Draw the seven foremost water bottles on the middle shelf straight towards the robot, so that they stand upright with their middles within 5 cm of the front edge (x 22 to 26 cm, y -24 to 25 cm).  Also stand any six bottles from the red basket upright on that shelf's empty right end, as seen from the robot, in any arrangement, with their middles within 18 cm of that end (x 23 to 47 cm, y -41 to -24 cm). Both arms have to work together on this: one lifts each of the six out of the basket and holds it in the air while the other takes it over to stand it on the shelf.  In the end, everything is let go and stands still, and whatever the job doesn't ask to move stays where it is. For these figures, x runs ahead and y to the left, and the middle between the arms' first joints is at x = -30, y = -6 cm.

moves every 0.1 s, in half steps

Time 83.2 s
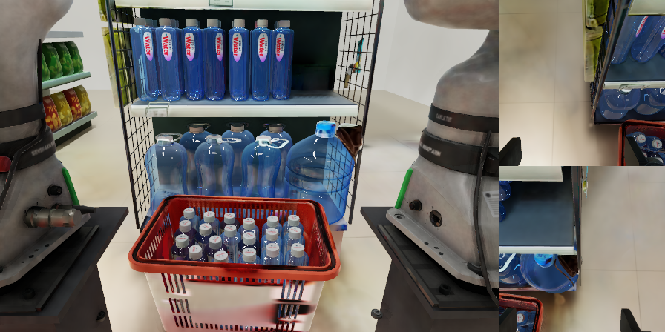C523 R591481449498588548600499506089e585432297 L400484442499589547600499504089e426431294

L510504499497510505464
L520508499491520510464
L544518497483540520467
L563526494475556529478
L584534495468578534487
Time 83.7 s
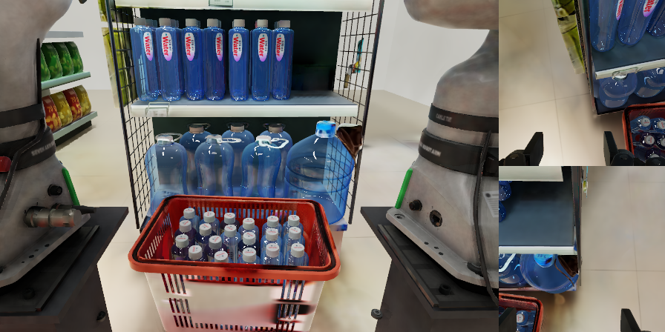C523 R591481449498588548600499506089e585432297 L404487441500591542599506489057e423430294

L597538498465590537500
L604544500465600537500
L608550501467606535500
L608558501469610531500
L609562503470610530500
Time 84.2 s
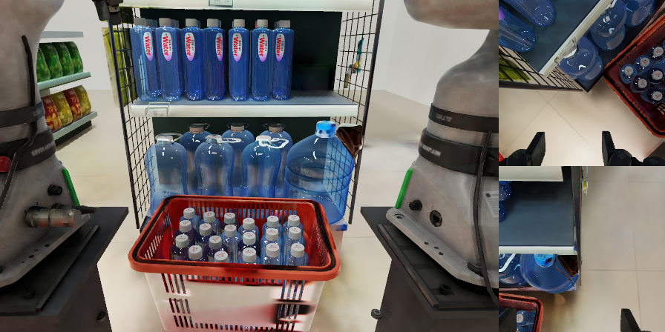C523 R591481449498588548600499506089e585432297 L426498440501597525566518427054e409420306

L609568503472612526500
L610572507475612523500
L611580512480614519500
L612586516483614517500
L611594517483616514500
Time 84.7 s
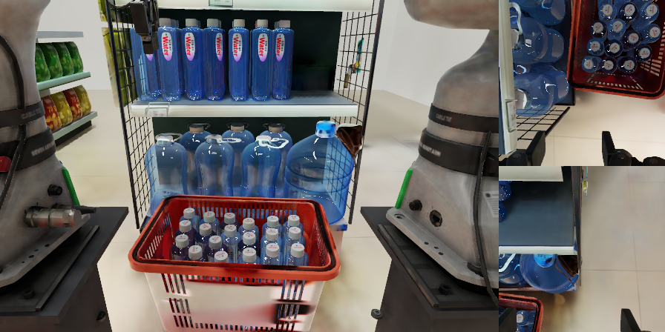C523 R591481449498588548600499506089e585432297 L446512439501599512506512401054e403411323

L612602519485616513500
L610610520486616512500
L609618521489614509500
L603628521491610508500
L600634521491606508500
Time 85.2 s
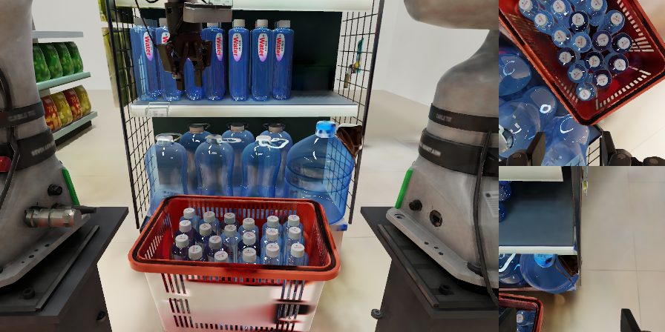C523 R591481449498588548600499506089e585432297 L468534439501600504433504426054e413405352

L592642520492598506500
L589648520494592505500
L579656520494580502500
L569662518494572502500
L558668517496560501500
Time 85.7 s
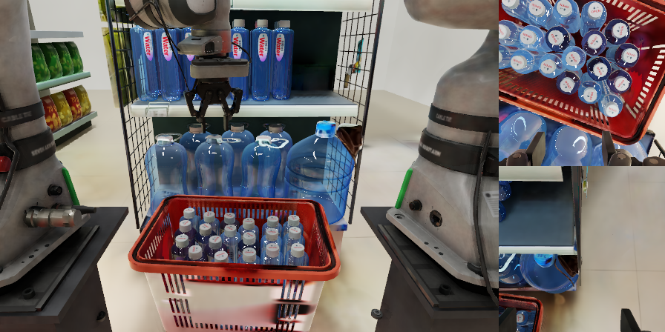C523 R591481449498588548600499506089e585432297 L481561440500600501404501471054e434409376

L550672516497552503500
L541674515498540501500
L531676516497532500500
L524668516497522500500
L517658517499516498500
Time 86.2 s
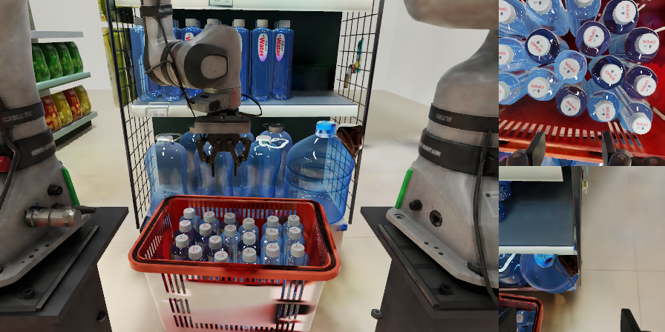C523 R591481449498588548600499506089e585432297 L486592439499600500400499493054e452426396

L515624518499510498500
L516594516500508497500
L516554516
L517524514
L515506511
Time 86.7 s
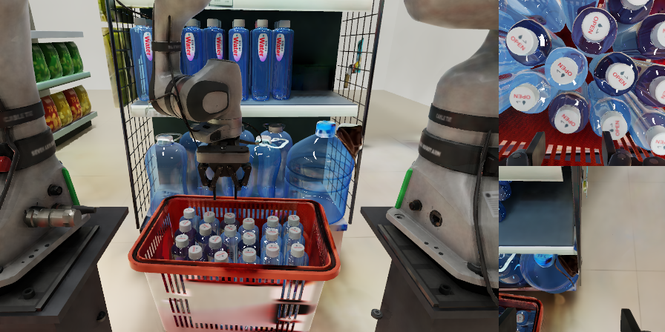C523 R591481449498588548600499506089e585432297 L486607440499600500400499495054e459439406

L513496510
L509494508
L508496506
L507496505
L503496503
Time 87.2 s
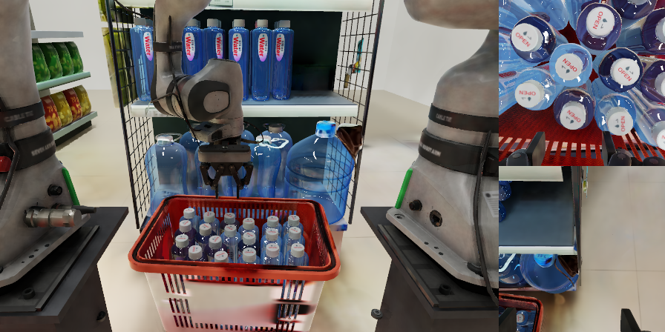C523 R591481449498588548600499506089e585432297 L487606441500600500400500497054e458439406

hold
hold
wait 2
R500502503502498509500 L500514497
R498504504504498517500 L500528497
R491516510506496545500 L505562496
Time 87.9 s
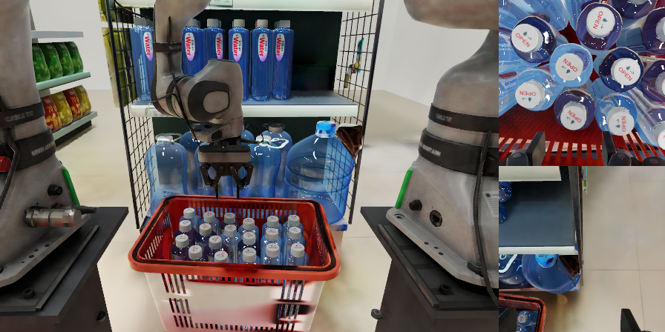C523 R591481449495588548600503505089e587432298 L487607441500600500400500497054e459441407

R480526517508494569500 L507594496
R461544519502498590500 L509604498
R449556519493502602500 L508602501
R434568518480508605500 L508584504
R430574519469512604500 L509568505
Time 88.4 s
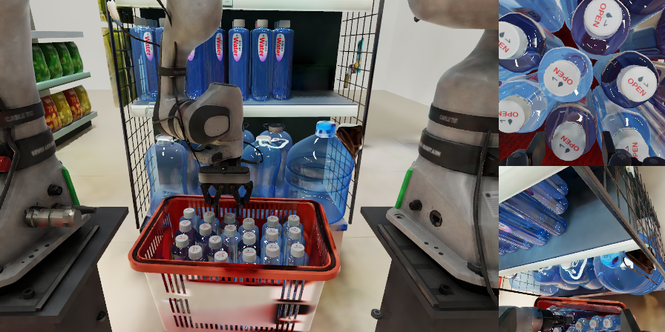C523 R583490450448572545581558501089e603432302 L487621440500600498400500498054e462452412

R426576517457518598500 L509544508
R426578517449522592500 L508526506
R426580517438524585500 L507514505
R428580516430526582500 L505510503
R428578513423528577500 L504508502
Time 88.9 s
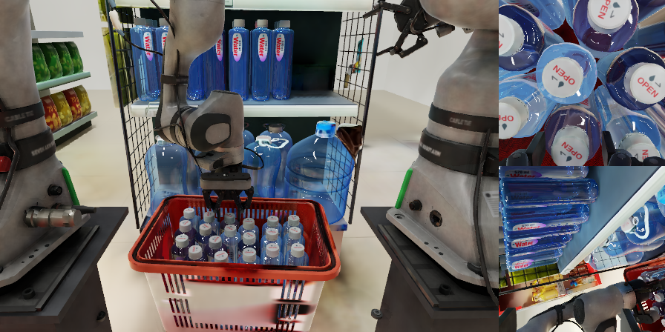C523 R568504451417544534532588466089e620426320 L488625441500600499400500498054e464455413

R429574515417528572500 L504508502
R431570513413526567500e537458657 L501508502501496502460
R432566515409524565500e528462662 L500508503501498502460
R433560514406522562500 L498506504501498502460
R436556514404520559500 L495502504501500502460
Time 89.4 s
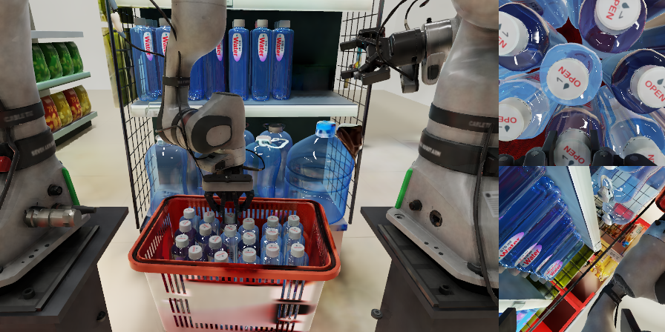C523 R552517451407521531488560421089e629421345 L489625440500600499400500497032e464456413

R439550514404518556500 L499488508501500502469
R439544514401518556500 L503476513501500502469
R439538514401516556500 L504446515501500502469
R439532514400516557500 L506416516
R439526514400516557500 L503362513
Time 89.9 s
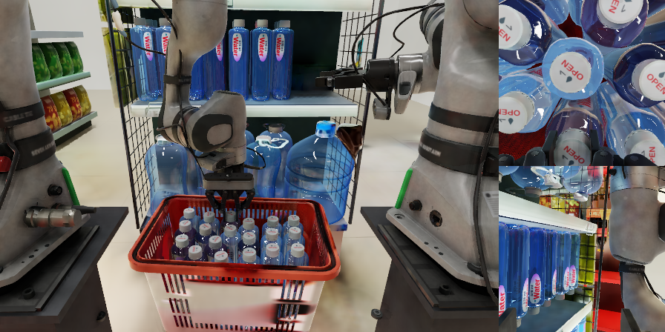C523 R539527451405510531469496405089e634424368 L490624442500600500400500497032e464454412

R437520516398516559500 L502312509
R437516516396514560500 L496268501
R439518517395514559500 L489242496
R440518516394512557500 L484230487
R442518515394512557500 L478230479
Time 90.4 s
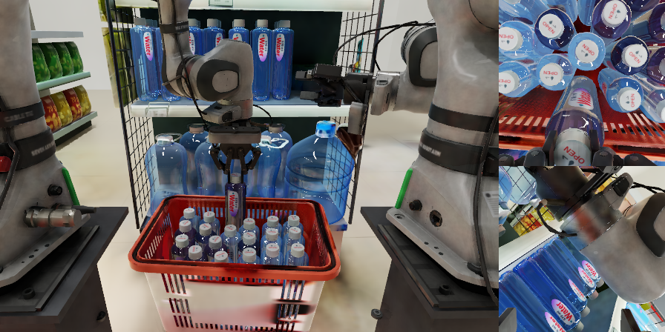C523 R528531450406500535475431432089e640433381 L493592446500600501400500496032e453430400

R442518512394510557500e559602549 L474236475
R444516510395508556500e557604546 L469244472
R445514512394506557500 L465252474
R446512511394506557500 L468258477
R448512509393504555500 L467262486
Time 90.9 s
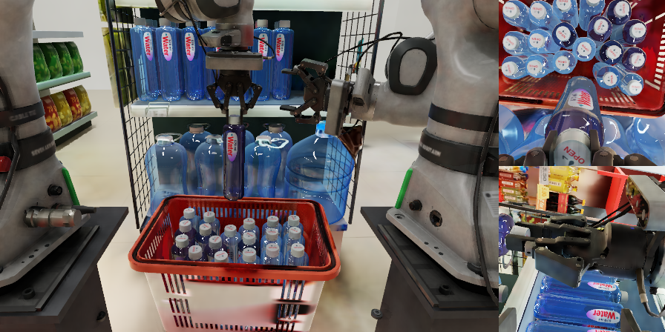C523 R518533449408495540502400491089e645445388 L492551448499600501400499495032e435410378

R448512507394502554500 L468266496497504497490
R450510503394500554500e536598530 L471286503497506497490
R452510501394500554500e535600526 L475306510497506497490
R455506499395500556500 L481352505497506497490
R455504499395500556500 L487390500496506495490
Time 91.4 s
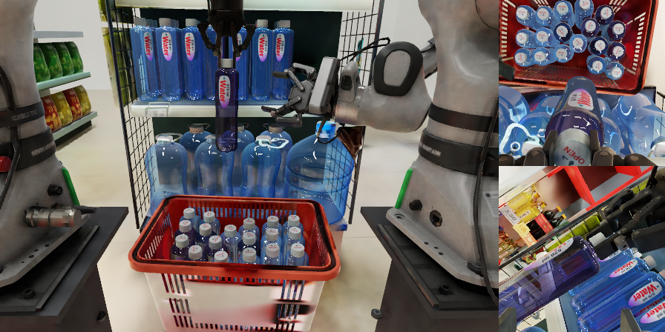C523 R509533447410493543531421553089e649455393 L487519452498600502400498494032e423405362

R456504495395496556500 L492430494495506497490
R457502492395494556500 L495456488495506497490
R462502492403494552500e528602505 L498468486495506497490
R467504491412494547500e527602501 L498472486495506497490
R473502496431496539500 L498472486495506497490
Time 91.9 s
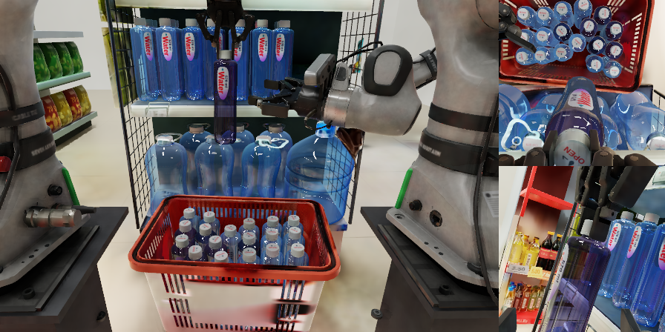C523 R503533444410492543543472586089e651465395 L487516452498600502400498494032e422404360

R480502498444498533500 L500470487495506497490
R488502505464500522500 L499472490497506497490
R492504506477502514500 L499476493
R496504508488502507500 L499484493
R499504508493502504500 L499494493
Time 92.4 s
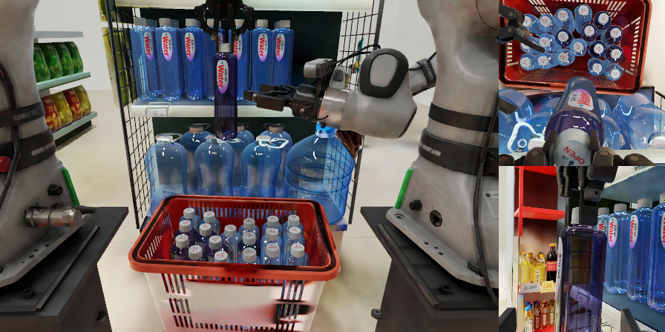C523 R501532442410490543543498590089e653472396 L487512451500600500400500497032e421404358

R501506510494502502500 L499502496
R501506510 L499506498
R501504507 L499508498
R499500506 L499508498
L500508500
